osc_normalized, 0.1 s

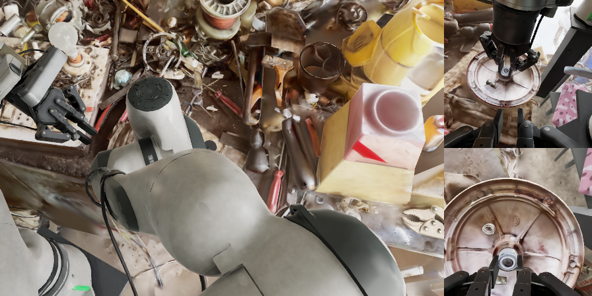R 304 218 49, -1 3 -100, -99 14 1, 26. L 266 372 157, 3 -71 -71, -96 -22 18, 22. Camera 46 -60 1013, 35 19 -92, 48 -88 0

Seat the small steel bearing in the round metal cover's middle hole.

[0.000, 0.000, 0.005, 0.000, 0.000, 0.000, 1.00, 0.000, 0.000, 0.000, 0.000, 0.000, 0.000, 0.51]
